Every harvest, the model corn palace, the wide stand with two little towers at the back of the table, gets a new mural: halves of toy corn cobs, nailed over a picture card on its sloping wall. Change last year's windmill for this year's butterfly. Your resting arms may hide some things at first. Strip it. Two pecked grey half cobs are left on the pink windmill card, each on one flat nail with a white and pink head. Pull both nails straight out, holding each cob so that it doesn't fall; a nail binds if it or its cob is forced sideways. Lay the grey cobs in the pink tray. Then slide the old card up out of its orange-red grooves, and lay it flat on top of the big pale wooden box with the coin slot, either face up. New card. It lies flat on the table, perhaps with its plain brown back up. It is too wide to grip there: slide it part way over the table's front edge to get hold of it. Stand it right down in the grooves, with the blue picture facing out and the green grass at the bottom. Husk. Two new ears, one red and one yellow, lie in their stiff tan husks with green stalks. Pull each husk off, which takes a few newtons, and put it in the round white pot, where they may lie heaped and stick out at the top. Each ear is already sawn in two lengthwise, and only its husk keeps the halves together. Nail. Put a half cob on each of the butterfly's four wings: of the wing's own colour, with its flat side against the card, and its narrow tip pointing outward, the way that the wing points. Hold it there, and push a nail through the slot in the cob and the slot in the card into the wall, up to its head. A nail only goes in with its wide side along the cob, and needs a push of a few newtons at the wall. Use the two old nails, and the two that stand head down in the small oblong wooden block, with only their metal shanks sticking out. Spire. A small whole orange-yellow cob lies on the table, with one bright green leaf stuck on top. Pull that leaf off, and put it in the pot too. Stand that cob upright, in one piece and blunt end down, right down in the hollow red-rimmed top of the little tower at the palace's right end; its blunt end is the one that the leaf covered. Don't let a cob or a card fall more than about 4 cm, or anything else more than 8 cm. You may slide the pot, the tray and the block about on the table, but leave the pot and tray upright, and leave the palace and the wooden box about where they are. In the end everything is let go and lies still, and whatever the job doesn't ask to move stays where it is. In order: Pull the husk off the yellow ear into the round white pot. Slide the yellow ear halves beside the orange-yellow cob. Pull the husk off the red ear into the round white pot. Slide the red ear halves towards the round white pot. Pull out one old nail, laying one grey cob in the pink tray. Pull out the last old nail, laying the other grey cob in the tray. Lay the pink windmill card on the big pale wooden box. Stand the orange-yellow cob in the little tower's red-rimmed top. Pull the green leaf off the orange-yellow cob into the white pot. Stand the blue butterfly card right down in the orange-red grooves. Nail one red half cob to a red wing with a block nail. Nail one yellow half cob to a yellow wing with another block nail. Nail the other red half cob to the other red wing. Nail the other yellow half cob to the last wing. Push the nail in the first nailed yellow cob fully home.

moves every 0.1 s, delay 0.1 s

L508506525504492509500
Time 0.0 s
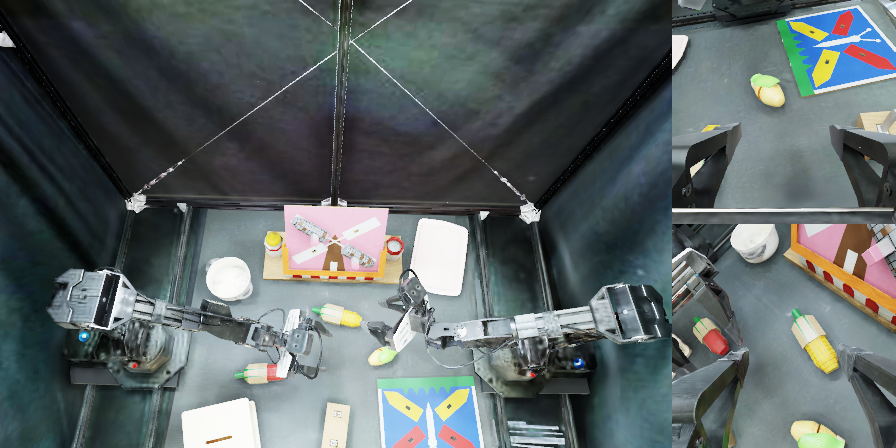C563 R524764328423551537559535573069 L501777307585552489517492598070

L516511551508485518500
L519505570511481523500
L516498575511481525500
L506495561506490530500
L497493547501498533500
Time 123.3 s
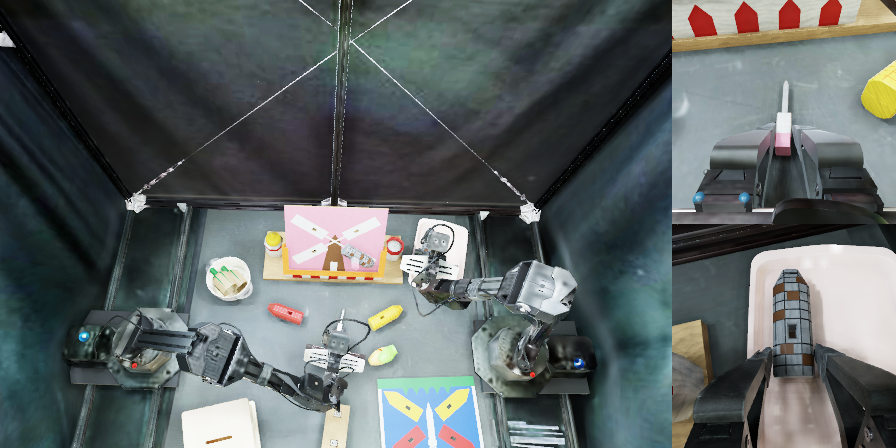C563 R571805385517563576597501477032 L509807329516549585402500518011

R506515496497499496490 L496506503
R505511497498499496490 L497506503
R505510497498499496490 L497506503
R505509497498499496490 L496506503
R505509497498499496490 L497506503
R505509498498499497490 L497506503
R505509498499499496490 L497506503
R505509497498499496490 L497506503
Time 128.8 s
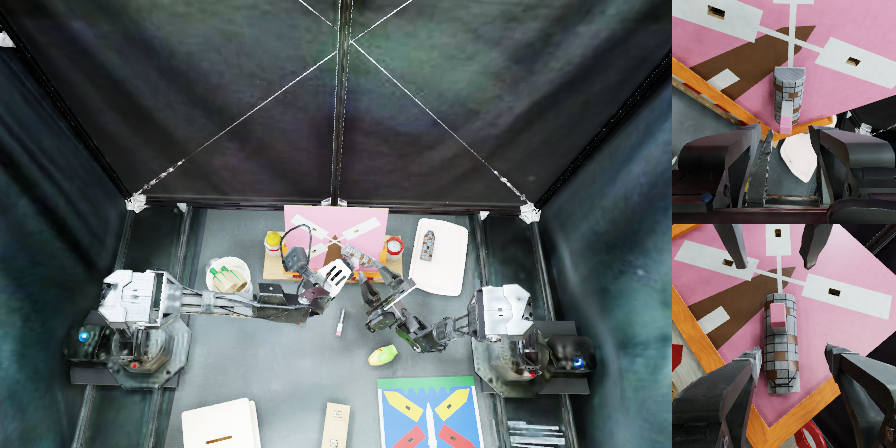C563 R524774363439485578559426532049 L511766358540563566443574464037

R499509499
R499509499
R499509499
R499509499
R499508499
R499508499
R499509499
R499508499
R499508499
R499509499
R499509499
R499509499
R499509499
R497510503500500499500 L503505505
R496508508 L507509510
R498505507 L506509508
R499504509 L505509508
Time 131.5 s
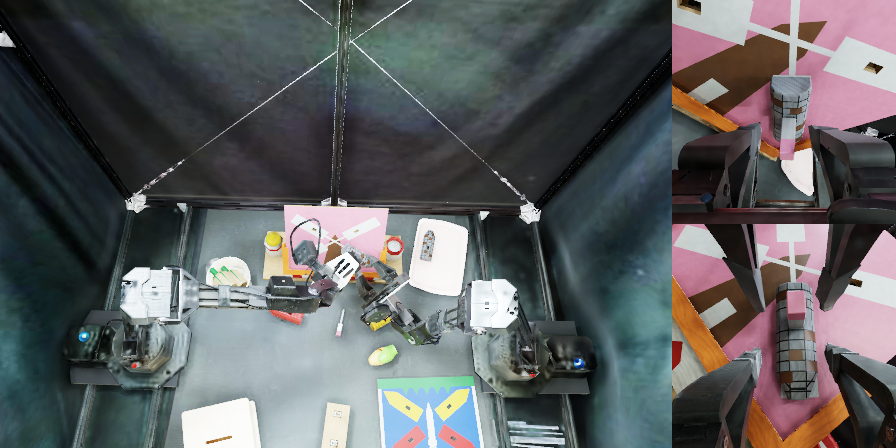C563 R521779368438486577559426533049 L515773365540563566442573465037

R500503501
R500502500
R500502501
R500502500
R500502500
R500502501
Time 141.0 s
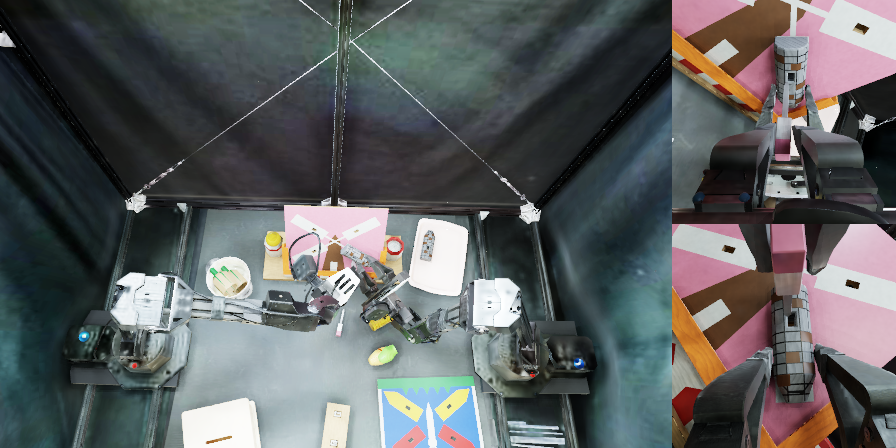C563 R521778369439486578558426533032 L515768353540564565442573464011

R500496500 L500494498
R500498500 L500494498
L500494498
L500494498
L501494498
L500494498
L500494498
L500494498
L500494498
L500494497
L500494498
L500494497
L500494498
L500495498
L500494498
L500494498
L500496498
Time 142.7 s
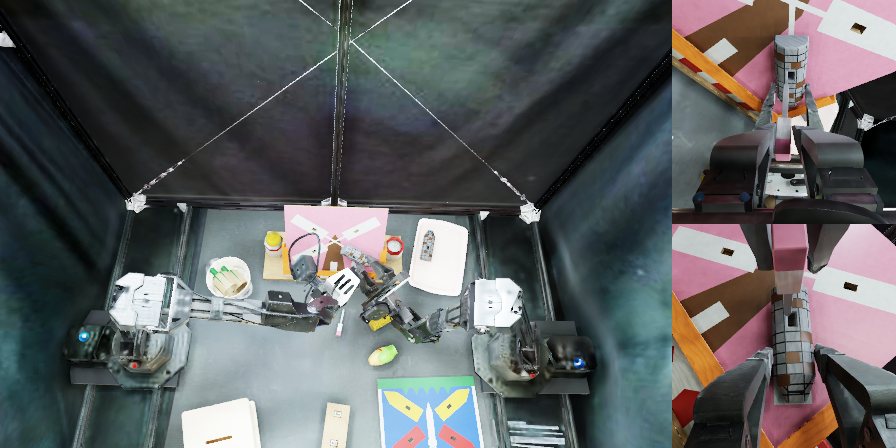C563 R521777369439485578559426532032 L515767353541564565442573464011

L501498499
hold
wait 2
R503496486 L494490491
R507492473 L488481482
R510483466501501501490 L481485471503502506490
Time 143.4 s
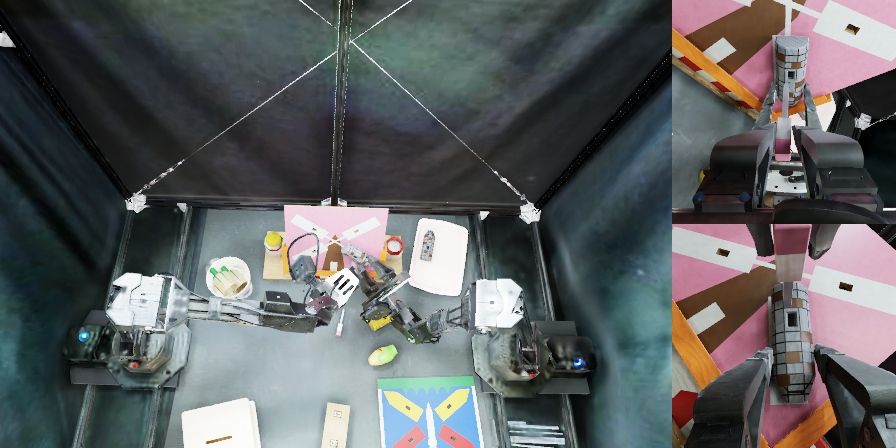C563 R522776368440485578560426531032 L514764351541564565443574464011

R514477466501504501490 L476496467506504514490
R531468489497513503490 L474517470511506525490
R545463509492521505490 L474533475514508532490
R558472526486527507490 L476543481516509536490
R564484531480528509490 L478546483516509537490
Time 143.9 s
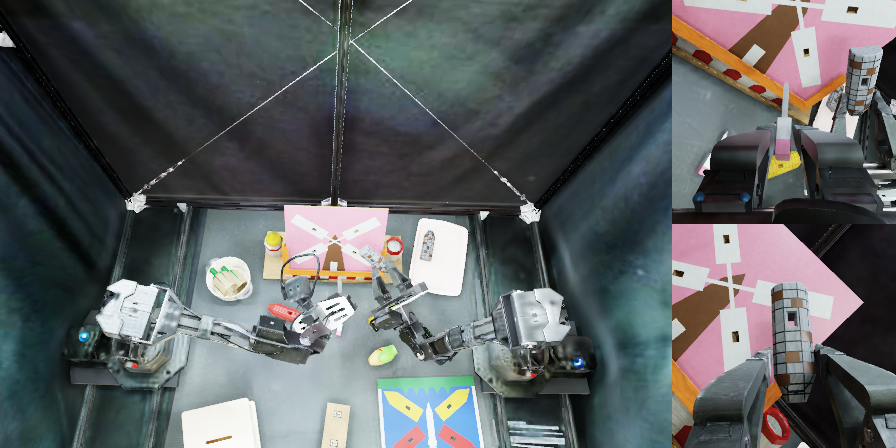C563 R534762362456485588569431523032 L506765338529565571421558479011

R567500530476528510490 L479548485516509537490
R568510527473527511490 L479547486516509536490
R562521519472525514490 L481550488514508532490
R557528513472523516490 L484551491513506529490
R549535505472521518490 L490549495508504518490
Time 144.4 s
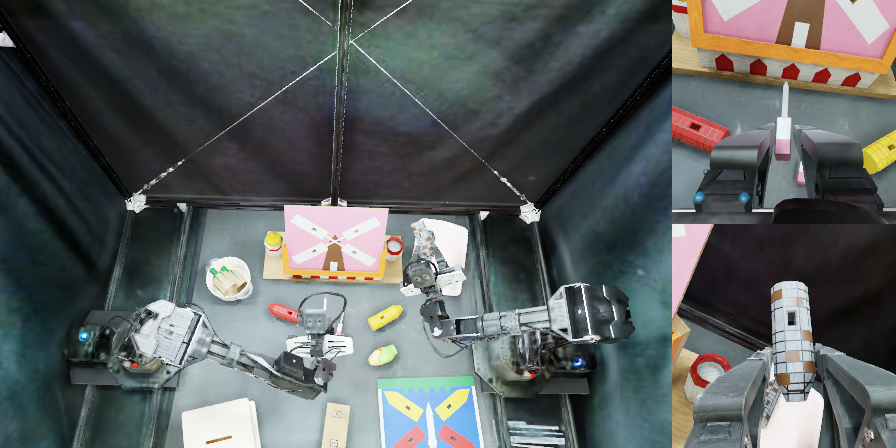C563 R560760372493513599586451513032 L498782331509558581401516499011

R543539500473521521490 L495545498504502509490
R535545495475521523490 L498541501502500503490
R531551492477522523490 L498541503
R524557492482520519490 L498529502
R521561492485519514490 L498515502
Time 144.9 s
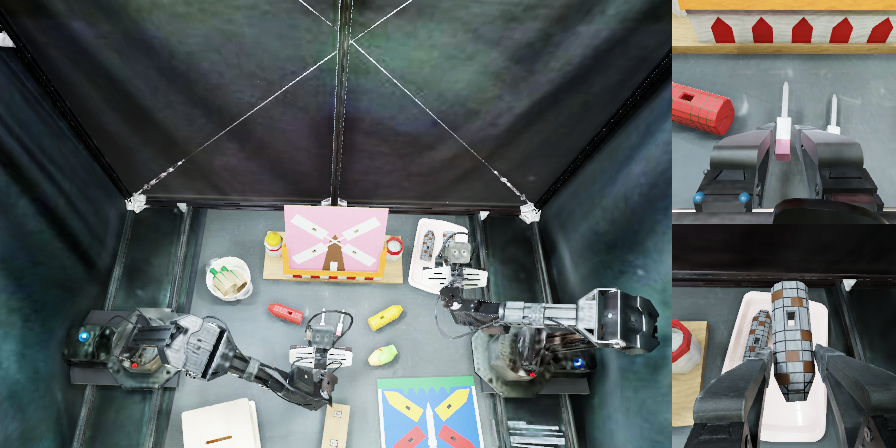C563 R579776372513551585599487493032 L497800329503554584400501503011

R513557493490511507490 L497507503
R508550496495505501490 L497506503
R503544497497500498490 L497506503
R502541498498498497490 L497506503
R502528498499498497490 L497505503
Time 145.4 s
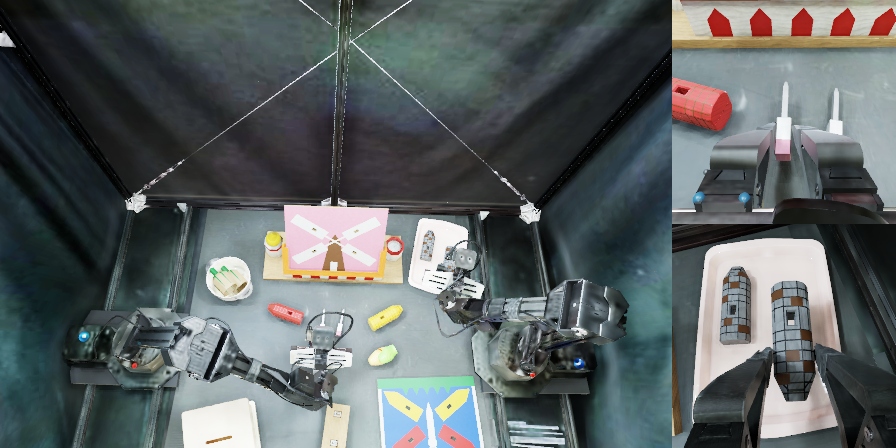C563 R583798371518563575597502475032 L497803329503554584400500504011

R503516498499498496490 L497504502
R503508498499498496490 L497504502
R504507497498498497490 L497504502
R503506497498499497490 L497504502
R504506498499499497490 L497504502
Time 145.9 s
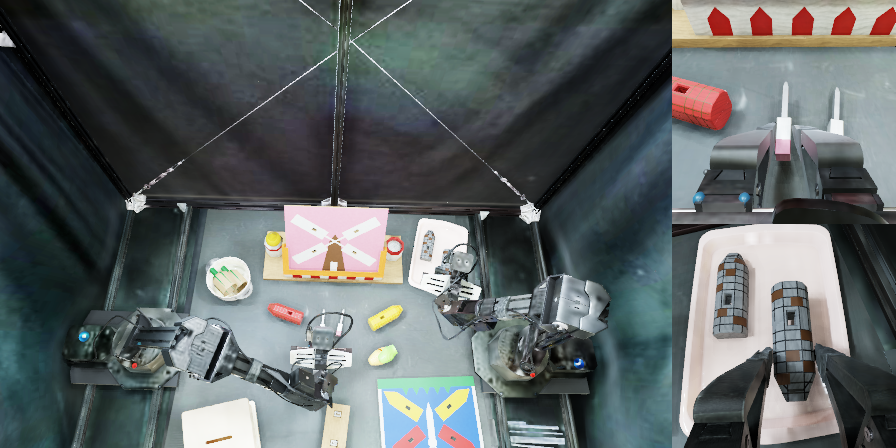C563 R583802371518563576597502475032 L497803329503554584400500504011

R504506498499499497490 L497504502
R504505498499499497490 L497504503
R504506498499499497490 L497504502
R504506498499499497490 L497503502
R504506498499499497490 L498502501
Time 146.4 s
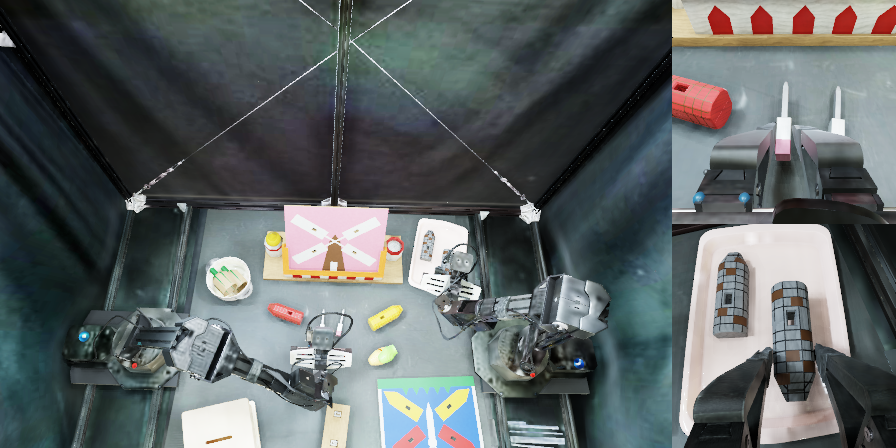C563 R583802371518563576597502476032 L497804329503554584400500503011

R505506498499499497490 L498500501
R504506497499499497490 L498501502
R504506498499500497490 L498501501
R504506498499500497490 L498501501
R504506497498499497490 L498500501
R504506497498499497490 L498501501
R503506497 L498500501
R504505498 L498500501
R503505498 L498501501
R503505498 L498500501
R503505498 L498500501
R502505498 L498500501
R503505498 L498501501
R503505498 L498500501
R502504499 L498501501
R502504499
R503504498 L498500501
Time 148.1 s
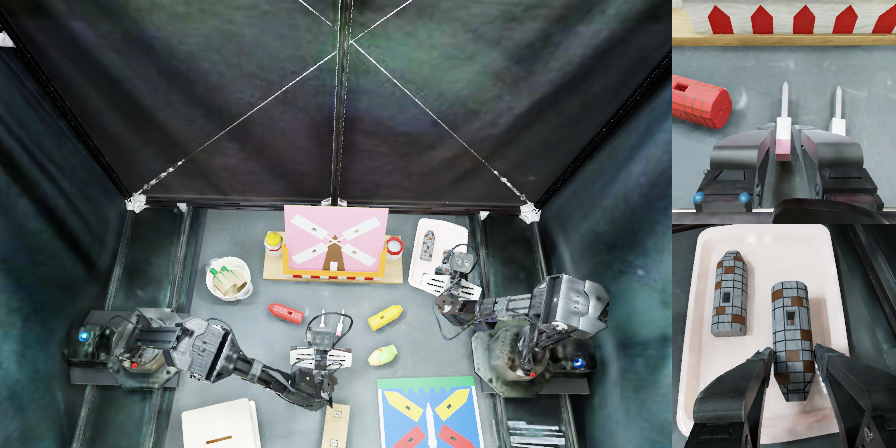C563 R583803371518563575597501476032 L497804329503554584400500503011

R502504498
R503505498 L498501501
R504509498 L498505501
R503511498 L499507502
R503512498 L499509502
R504512498 L499508501
R504513498 L498508502
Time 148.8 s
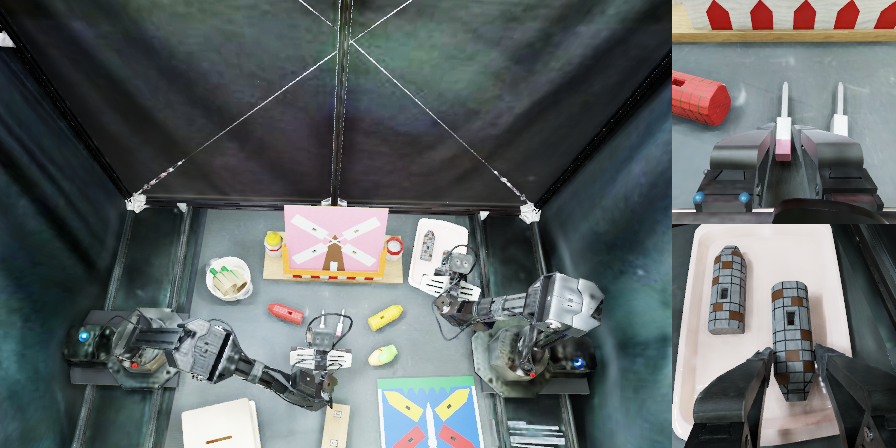C563 R583805371518563575597501476032 L497806329503554584400500503011

R505513498499499497490 L498508501
R505512498499500497490 L498507502
R505509498499500497490 L497505501
R504506497 L497505501
R504505498 L496505502
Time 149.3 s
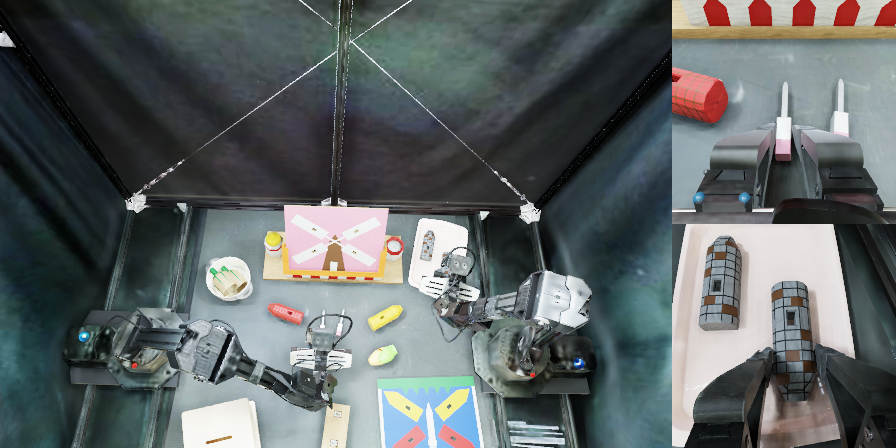C563 R584808371519563575597500476032 L497807329503553585400501504011

R503504498 L497505501
R503504498 L496505501
R503504498 L496505501
R503504498 L497505501
R503504498 L497505501
R503504498 L497505501
R503504498 L497505501
R503504498 L497505501
R503504498 L497505502
R503504498 L497505501
R503504498 L496505501
R503504498 L496505501
R503504498 L497504501
R503504498499500498519 L497505501499500501527
R503504498499500498519 L497504501499500501527
R503504498499499498516 L497504501499500501520
R503504498 L497502502
R503504498 L498501501
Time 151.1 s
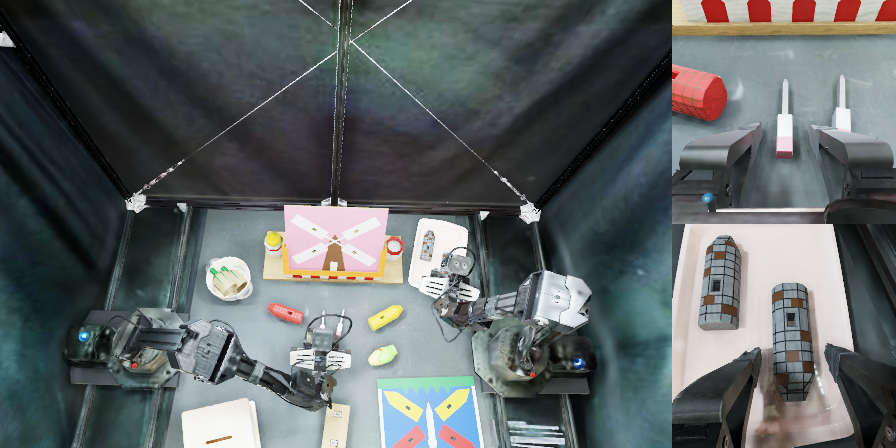C563 R584808371519563575597500476049 L497808329504554584400501504036

R503504498 L498501502
R504504498 L497502501
R503505497 L497502501
R503504498 L498501502
R504504498 L497502501
R503504498 L497502501
R503504498 L497501502
R504504498 L497501502
R504504498 L498501501
R503504498 L498501501
R502490495 L497487497
R500476493 L497473494
R495465491500499500500 L497457491497499501500
R491461489500498501500 L497448488495498501500
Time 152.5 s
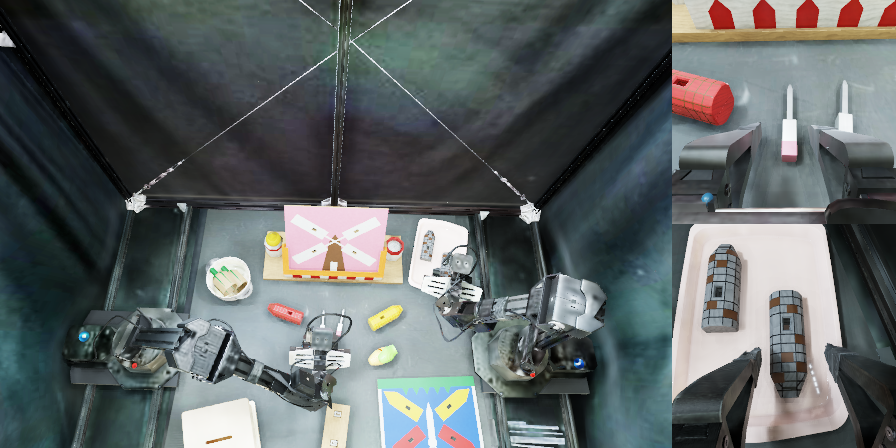C563 R585802369520563575597498477049 L495804329502554584400498503036

R475460479495489499500 L495451492484497508500
R462460470490481497500 L491457499474496515500
R450464460487473496500 L492467505466498516500
R446468455486469496500 L493473511463499514500
R446471451486465496500 L500475509461505508500
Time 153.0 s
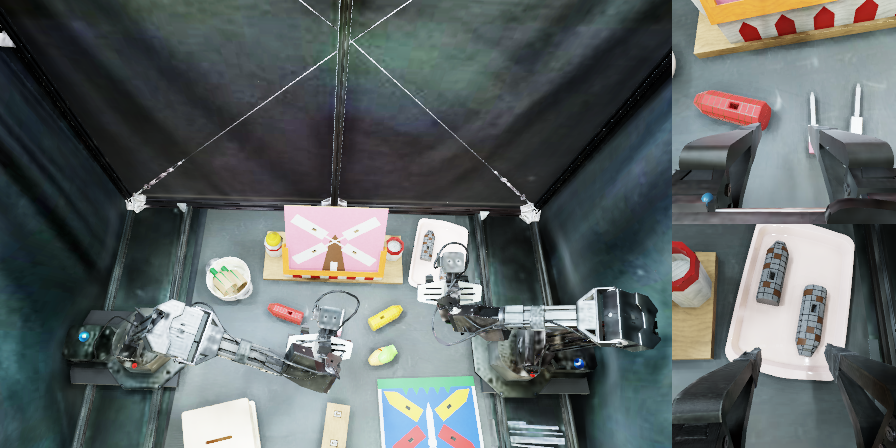C563 R572785358505571570600491503049 L491790328486576564403477506036

R448471449488464497500 L505475506460509504500
R451470447490463499500 L512472506461513497500
R454469445491463500500 L517468507462515492500
R460466444492462501500 L521462511465517485500
R464464442493462501500 L524458514467518480500
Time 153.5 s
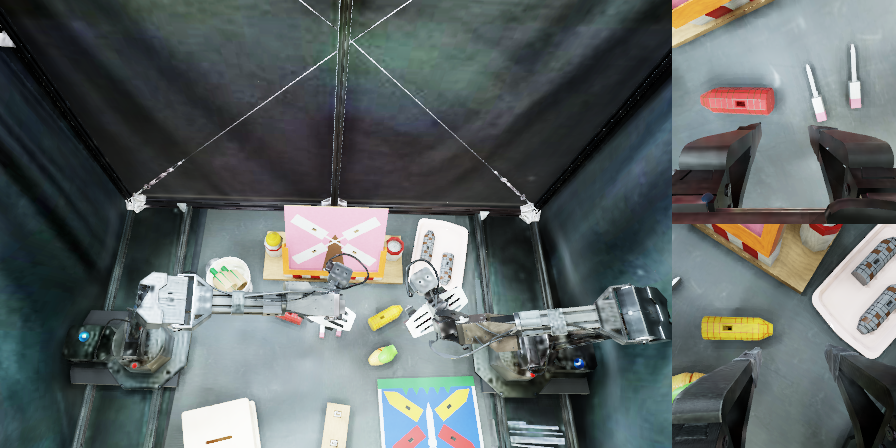C563 R554772336475582551581489557049 L492782332487598514410482539036

R470461440494462503500 L528451520472519473500
R475459440495462504500 L528448524476519469500
R482456440496462506500 L529442531482519464500
R488454441496462507500 L528439535486518461500
R492468460497476506500 L524436542492516459500
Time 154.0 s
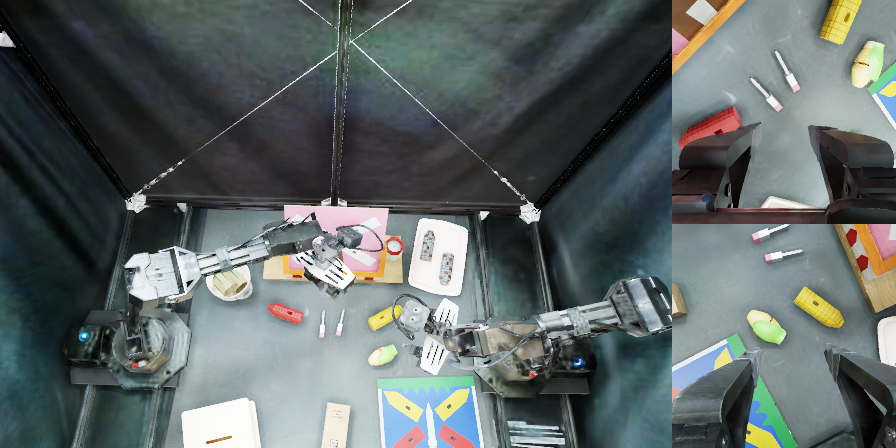C563 R545758315453584525540495591049 L500768341516596477427527563036

R494483479498489504500 L521433545496514457500
R494493491499497502500 L517431552503511455500
R493495494 L513430557507508455500
R493496494 L506431561512505456500
R493496494 L501432564515502457500
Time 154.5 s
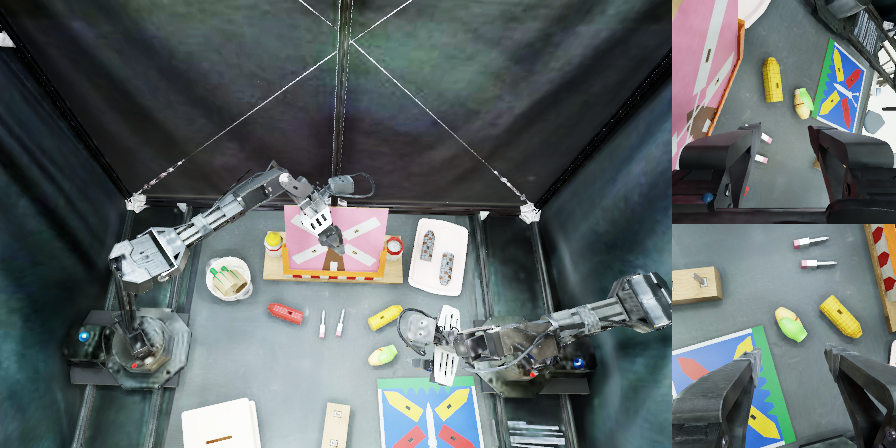C563 R545751306446583514521498598049 L507745364563569464476561576036

R493496495 L493443567518499461500
R493496495 L489454567519496466500
R493496495 L488479546514494477500
R493496494 L491502525508494486500
R493497494 L496516502504497493500
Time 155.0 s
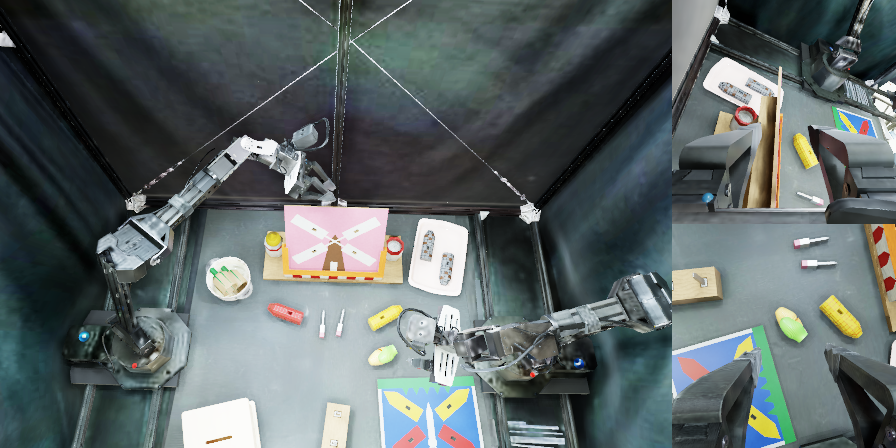C563 R545751306446583513521498598049 L503733391588543479499545589036

R493497495 L499520489502499496500
R493496495 L499508490502499497500
R493496494 L501496493501500497500
R493496495 L502487496501500496500
R493496495 L502485497501500496500
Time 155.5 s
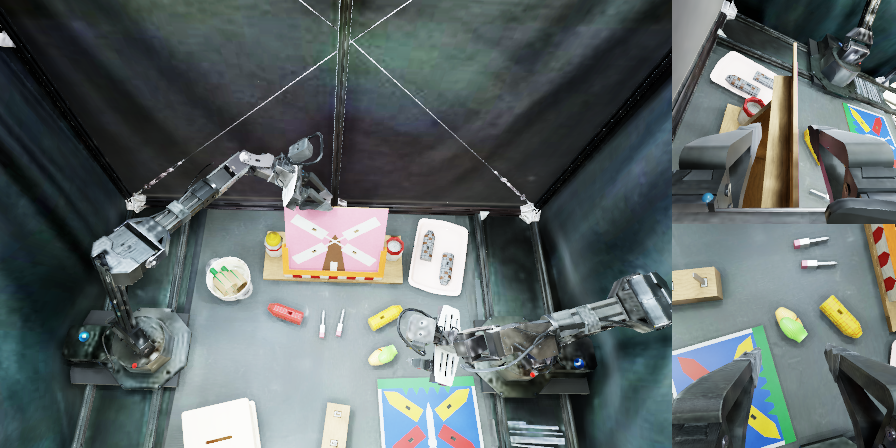C563 R545751306446583513521498598049 L501742389589542481499544590036

R493497494 L502487497501500496500
R493496495 L502486498502500496500
R493497495 L502487499502500497500
R493497494 L502486498502500497500
R493497495 L502487499501499497500
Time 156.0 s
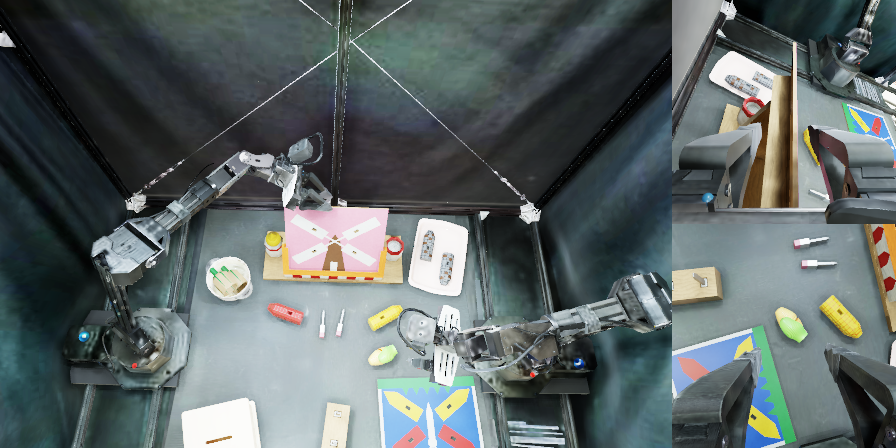C563 R545751306446583513521498598049 L501743389589542481499544590036

R493497495 L502485498501499496500
R493497494 L502485498501500496500
R493496494 L502485498502500496500
R493497494 L502486498501500496500
R493497494 L502487499501500497500
R493497495 L502487499502500497500
R495497496 L502487498501500497500
R495498496 L502485499501499496500
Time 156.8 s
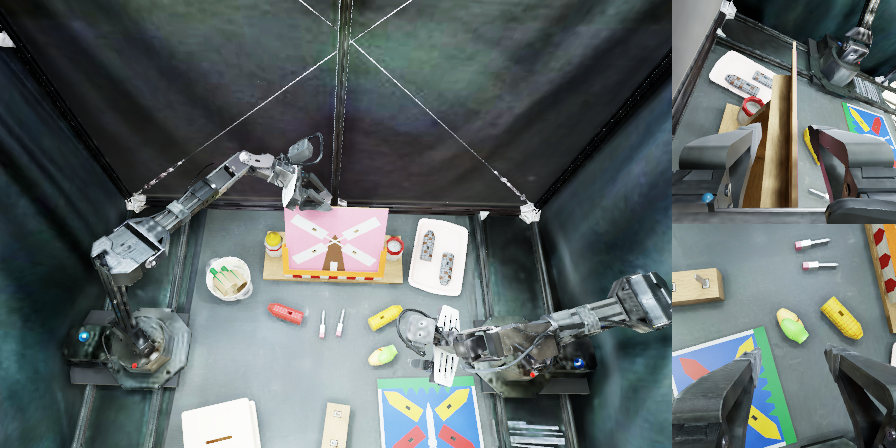C563 R545750306445583513521498598049 L501743389589542481499544590036

R495498496 L503485498501499496500
R495498496 L502490496502500496500
R495497496 L502495494501500496500
R495498496 L502496493502500496500
R495499497 L503494493501500496500
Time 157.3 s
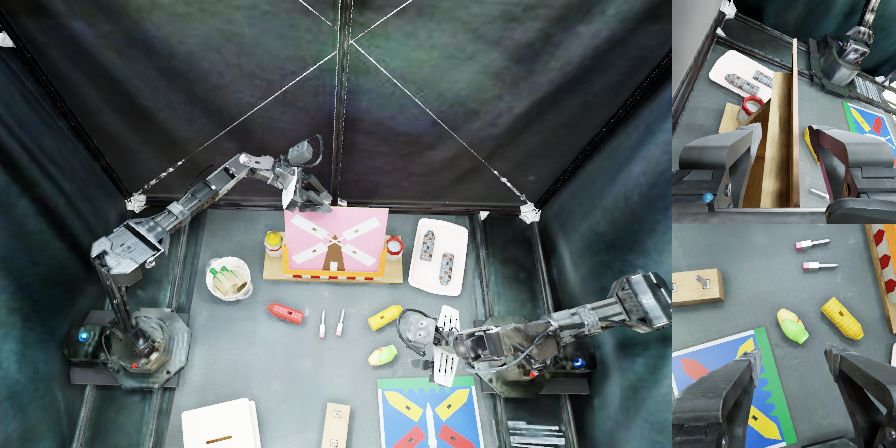C563 R545750306445583513521499598049 L501744389589542481499544590036

R496499496 L503494492501499496500
R497499497 L502493493502499496500
R497499497 L503493492502500496500
R496498498 L503492493502500496500
R497498498 L503491495502500496500
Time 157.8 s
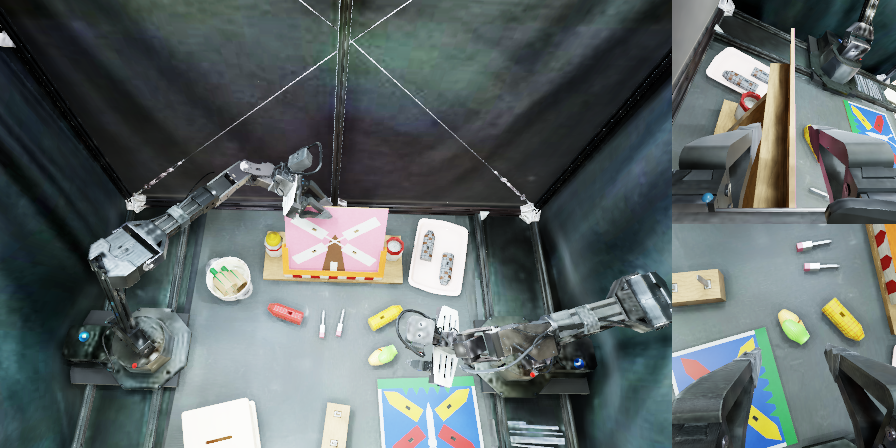C563 R544750306445583513521499598049 L501747386589541481499543590036

R497499498 L502489497501499496500
R497499498 L502487498501499496500
R497499498 L502487499501499496500
R498500498 L502487499502500496500
R497499498 L502487498502500497500
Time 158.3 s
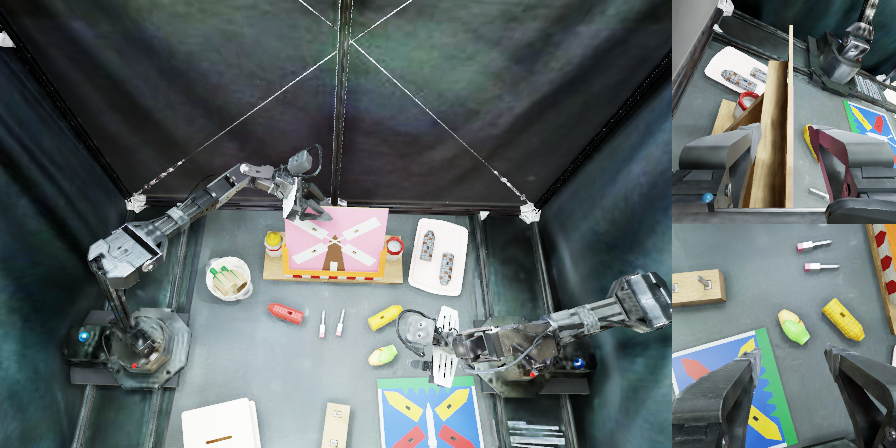C563 R544750305445583513521499598049 L502748385590540482499543590036

R497499498 L502487499502500497500
R497499498 L502487499501500497500
R497499498 L503487498501500497500
R497499498 L502486499501499496500
R497499498 L502487499501499497500
R497499498 L503487498501500497500
R498499498 L502487499501500497500
R497499498 L502487499501500496500
R497499498 L503487500502500496463
R497499498 L502488500502499497463
R497499498 L503487500501499497477
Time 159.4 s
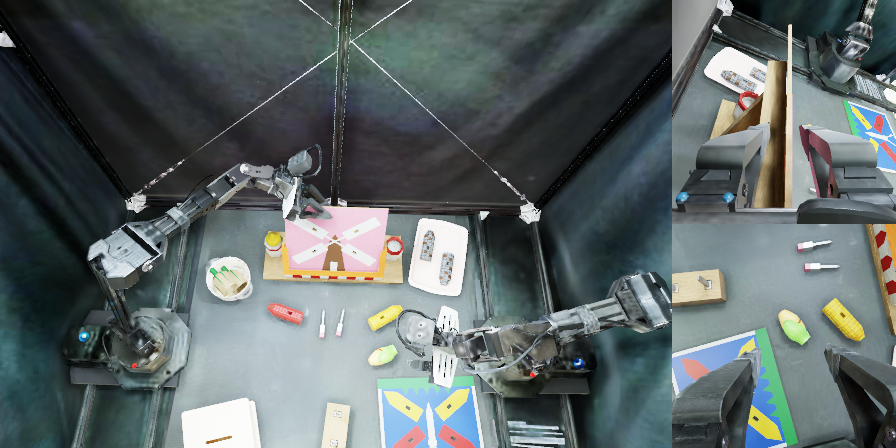C563 R544750305445583513521499598049 L502747385590540481500543590013

R497499498 L502489502501499497500
R497499498 L502490501501499497500
R497499498 L502490501501499497500
R498499498 L502489502501499497497
R497499498 L502490502501499497497
R497499498 L502489501501499497497
R497499498 L502490501501499497497
R498500498 L502490502501499497497
R497499498 L502490501501499497497
R497499498 L501490502500499497497
R497499498 L501491502500499497497
R497499498 L502489501501499497497
R497499498 L502488505500498497497
R497499498 L501489508499497496497
R497499498 L502485508499498496497
R497499498 L502482509499498495497
R498500498 L502479511500497495497
R497499498 L502478512500497496497
R497499498 L502474513500497496497
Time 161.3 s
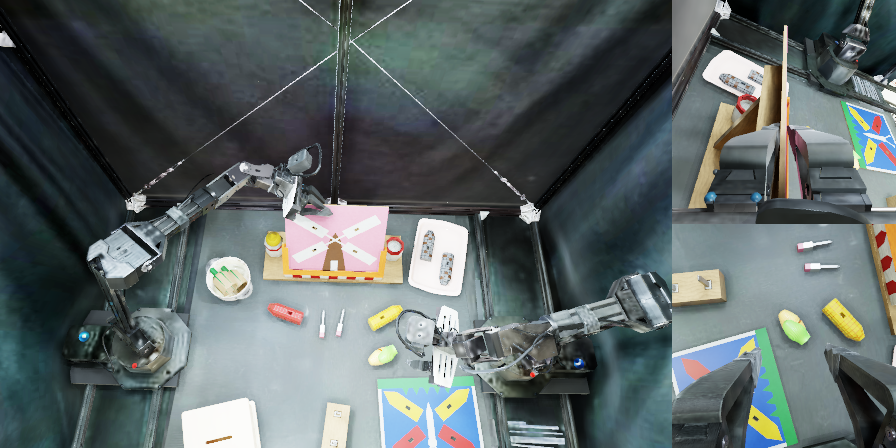C563 R544750305445583513521499598049 L502746385590540481500543590003

R497499498 L502471514500498496497
R497499498 L502473513500499497497
R497499498 L501471513500499497497
R498499499 L501469513500498497497
L501468514501498496497
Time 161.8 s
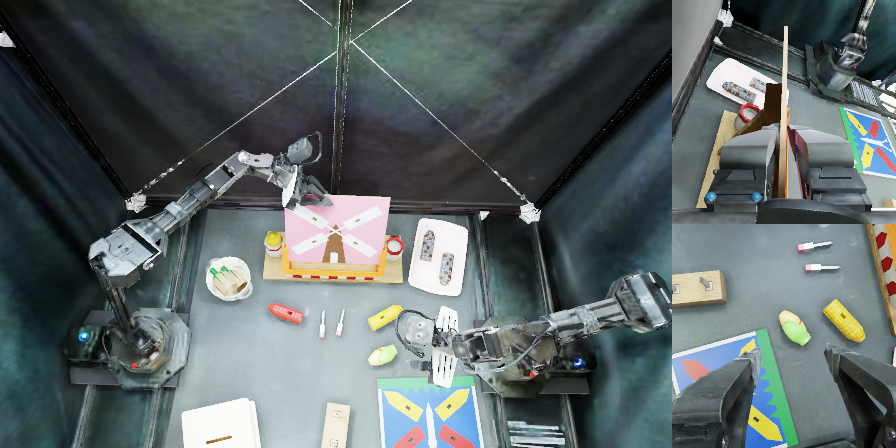C563 R544750305445582513521499598049 L502739388590540481500543590004

L501465515501499496497
L501464516500499497497
L501465514501499497497
L501465513501499496497
L501469511501500497497
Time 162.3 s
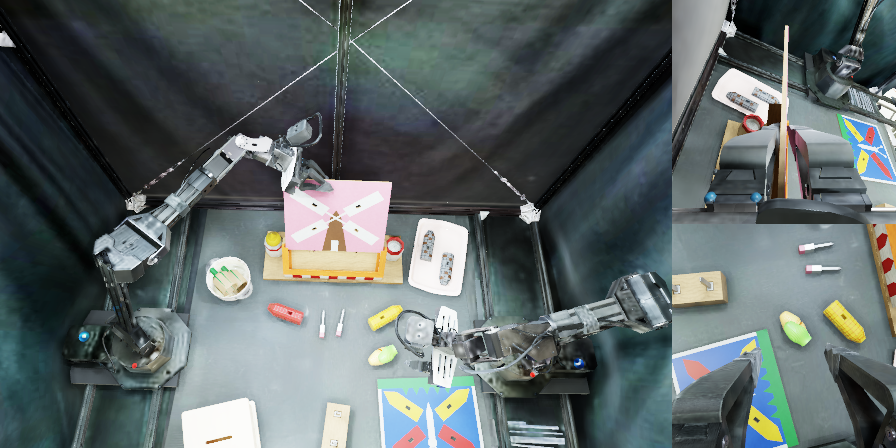C563 R543750305445582512520499598049 L502729393590540481499543590004

L500476510
L501480507502500498497
L501483506
L501485505502500497497
L501487504501500497497
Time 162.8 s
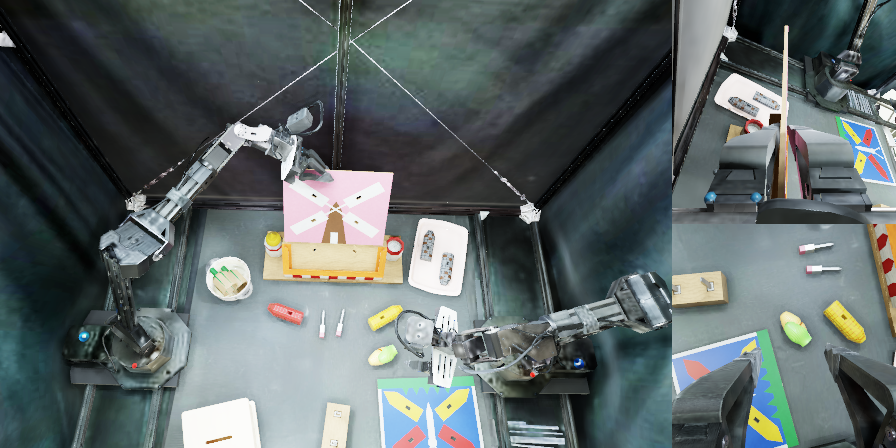C563 R543750305444582512520499598049 L502724396589541481499543590004

L500488503501500497497
L500488503501499497497
L501488503501499496497
L501488503501499496497
L500488503501499496497
L500488503501499496497
L500489503501499496497
L501488503501499496497
L501488503501499496497
L500488502501499496497
L500488502501499497497
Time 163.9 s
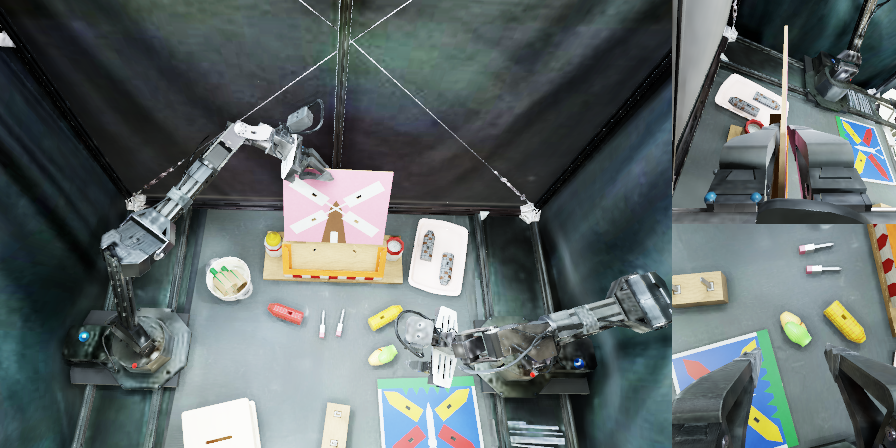C563 R543750305444582512520499598049 L502724396589541481499543590004

L501489501501500497497
L500489502501500496497
L501488502501499496497
L501488502501499496497
L500488502501499496497
L501489501501500497497
L501489501501500497497
L500480491501499496497
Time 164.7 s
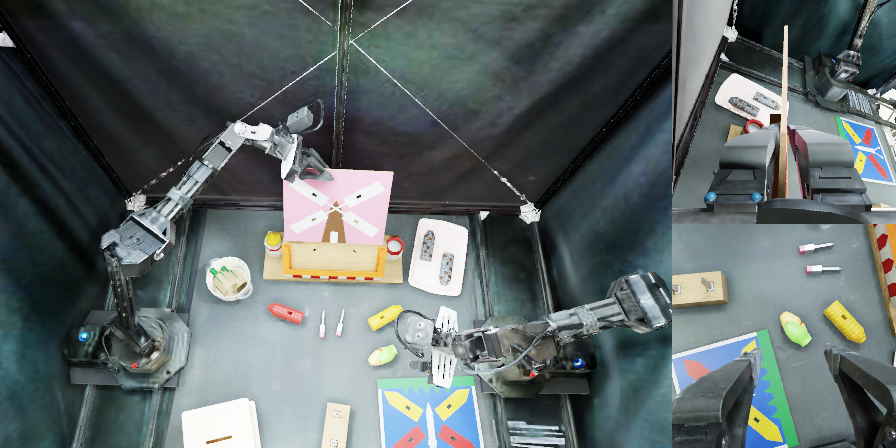C563 R543750305444582512520499598049 L502724396589541481499543590004

L500470480501499496497
L508469461499502496497
L517471444498505495497
L522482431496508497497
L523490425493509498497
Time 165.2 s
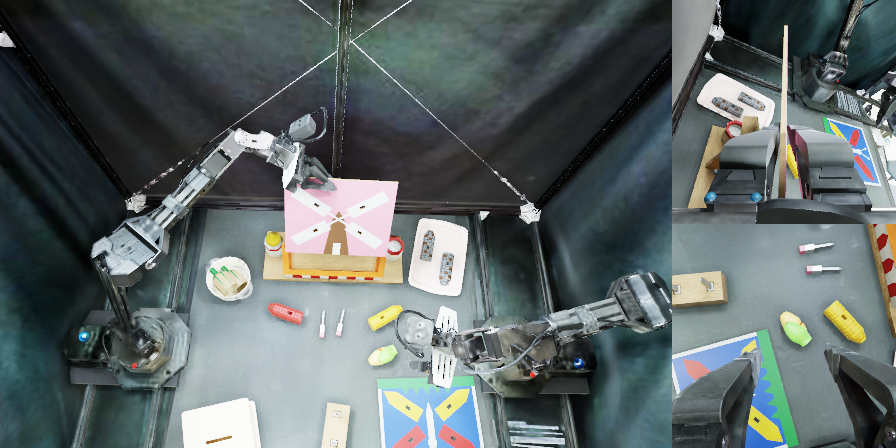C563 R543750305444582512520499598049 L505719384589541478501546589004

L519496423492511499497
L515499423491511499497
L510501423491512500497
L506503423490513501497
L501506424490513502497
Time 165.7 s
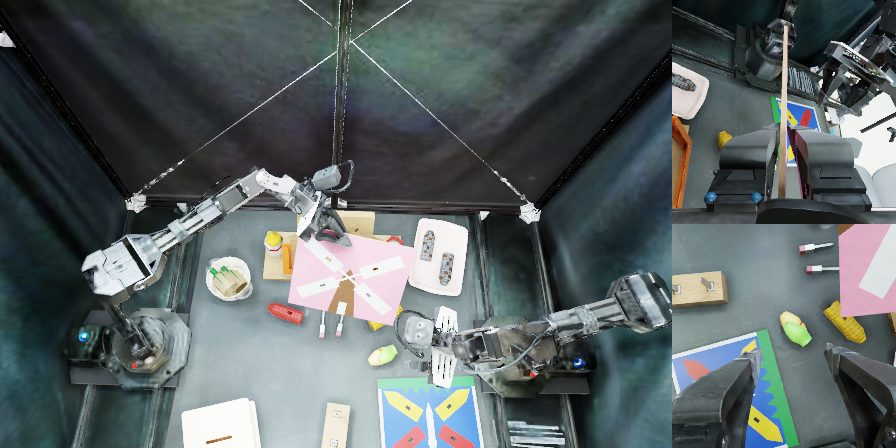C563 R543750305444582512520499598049 L512723355582540460512556582003

L497508425490514503497
L493511425489514504497
L490512426489515505497
L484514427489515506497
L481514428489516507497
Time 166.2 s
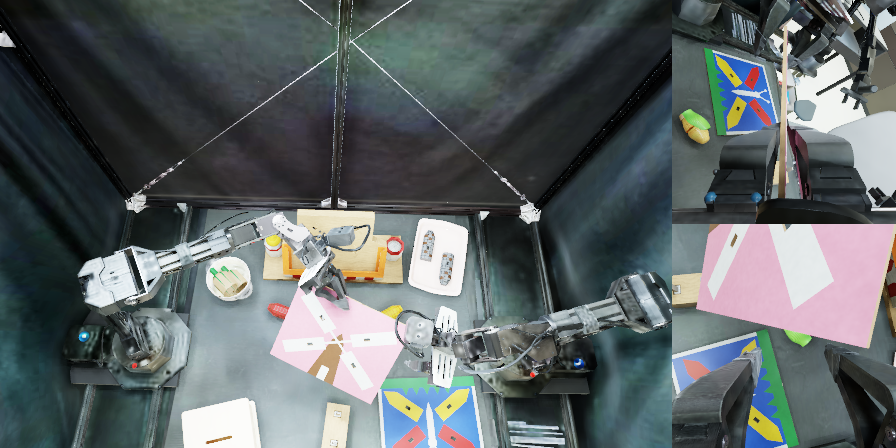C563 R543750305444582512520499598049 L510734319565540436523570567003

L476514430489516508497
L472514432489517509497
L467515434488517509497
L465516436488518510497
L460518440488518511497
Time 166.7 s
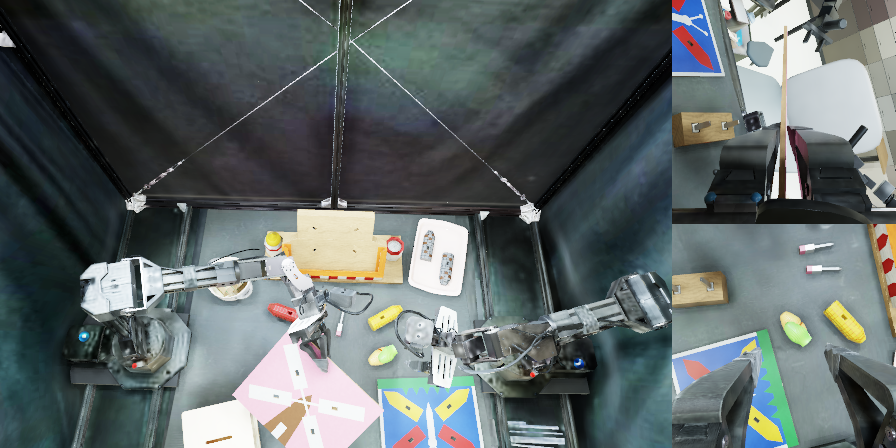C563 R543750305444582512520499598049 L498744290539538416525583550003

L457519442488519512497
L452521446487521515497
L449521449486522516497
L446520458483524517497
L444522466481524519497
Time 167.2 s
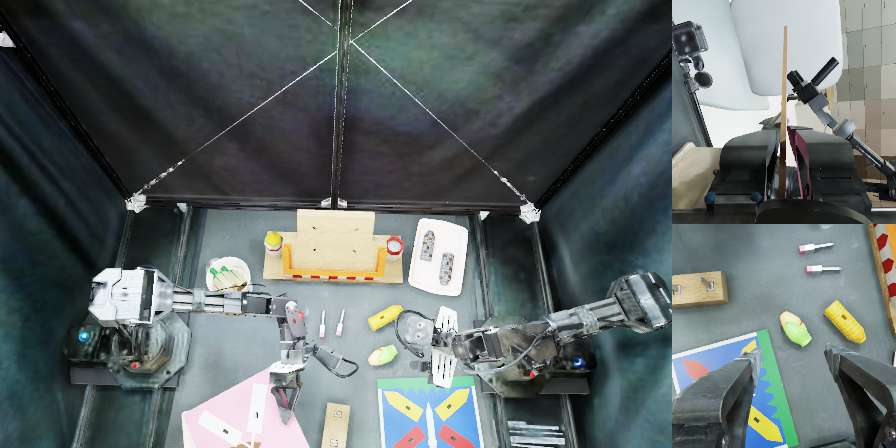C563 R543750305444582512520499598049 L480754268506530405518594530003

L460522489480520517497
L477523508480516514497
L493526514485508508497
L502528512492502503497
L506530505496499499497
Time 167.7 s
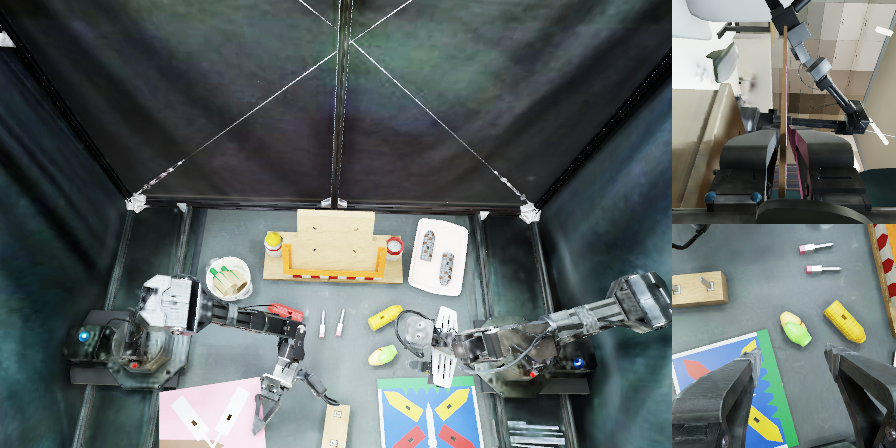C563 R543750305444582512520499598049 L462768263471502404498600502003

L505530502498499498497
L505519501
L505507500
L506499500498498498497
L506498500498498497497
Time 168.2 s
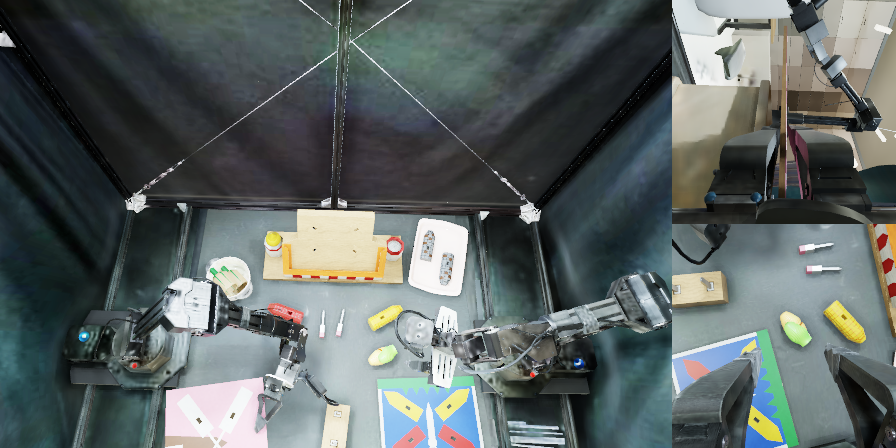C563 R543750305444582512520499598049 L462777264470501405497600502003

L506497500498498498497
L506497500498498498497
L506497500498498498497
L506497500498498498497
L506497500498498497497
L506497500498498498497
L506497500498498498497
L506497500498498498497
L506497500498498498497
L506497500498498498497
L506500500498498498497
L507503500498497498497
L508502500498497497497
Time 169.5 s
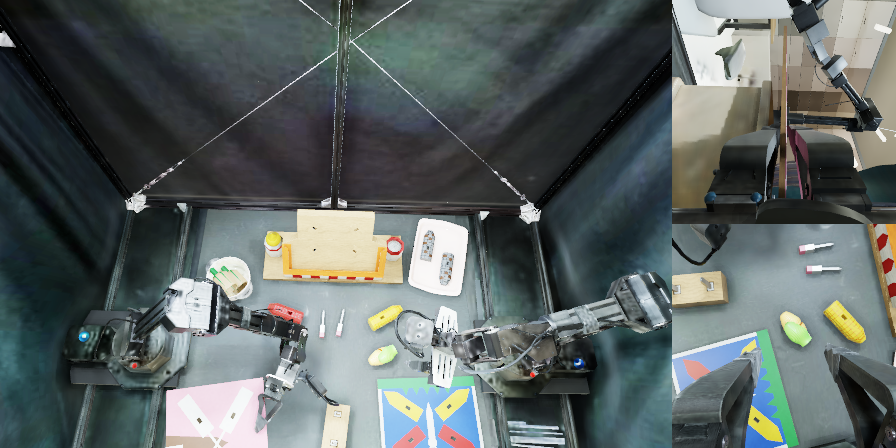C563 R543750305444582512520499598049 L462778264470501405498600502003

L508503500498497497497
L509504500497497497497
L509503501497497497497
L508500500498497497497
L508498500498497497497
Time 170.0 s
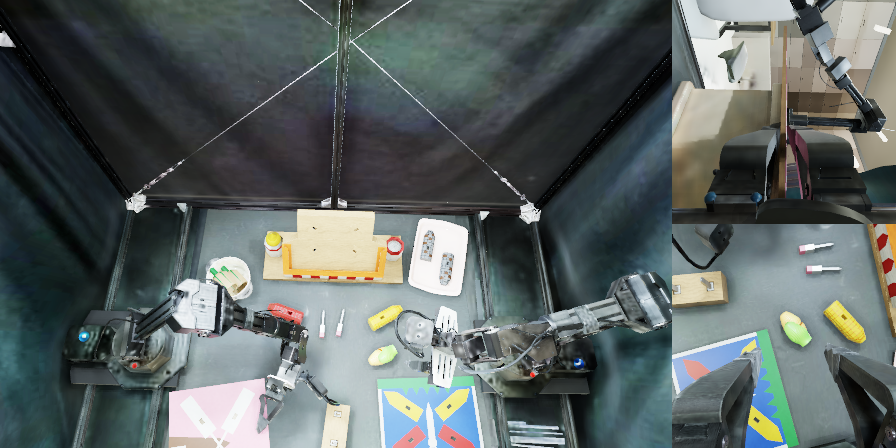C563 R543750305444582512520499598049 L463781264471500404499600501003

L507497501498497498497
L507497501498498498497
L506497500498498498497
L506498500498498498497
L507498501498497498497
L506497501498498498497
L506498500498498498497
L506498501498498498497
L506497501498498498497
L505497500498498498497
L506497500498497498497
L506497500498497498523
L506497501498498498523
L505498501498498498516
L506497501498498498500
L506497501498498498500
